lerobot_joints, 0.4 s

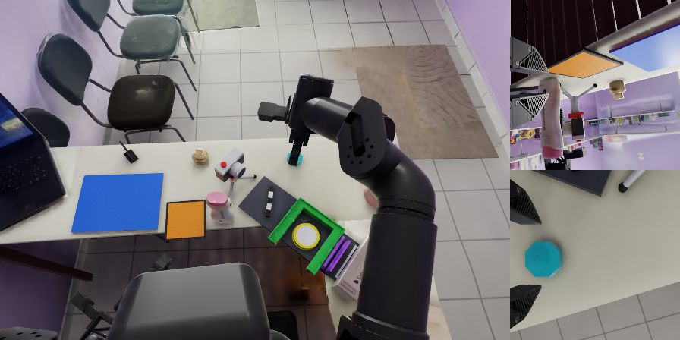R joints 73 -163 -40 -62 -67 37 47, 569 -222 53, 0 0 -100, 95 -31 0, 72. L joints -30 74 -123 -136 126 -64 -39, 240 167 61, 84 -50 -20, 9 -23 97, 24. Camera 81 -72 919, 45 -2 -89, -4 -100 0
{"right_j1.pos": 72.7, "right_j2.pos": -162.6, "right_j3.pos": -39.9, "right_j4.pos": -62.1, "right_j5.pos": -67.3, "right_j6.pos": 36.6, "right_j7.pos": 47.3, "right_grip.pos": 69, "left_j1.pos": -29.9, "left_j2.pos": 73.7, "left_j3.pos": -123.2, "left_j4.pos": -136.5, "left_j5.pos": 126.2, "left_j6.pos": -63.8, "left_j7.pos": -39.2, "left_grip.pos": 23}

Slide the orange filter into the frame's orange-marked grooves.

{"right_j1.pos": 72.7, "right_j2.pos": -162.6, "right_j3.pos": -39.9, "right_j4.pos": -62.1, "right_j5.pos": -67.3, "right_j6.pos": 36.6, "right_j7.pos": 47.3, "right_grip.pos": 70, "left_j1.pos": -24.7, "left_j2.pos": 66.0, "left_j3.pos": -114.9, "left_j4.pos": -128.6, "left_j5.pos": 141.3, "left_j6.pos": -61.2, "left_j7.pos": -55.0, "left_grip.pos": 24}
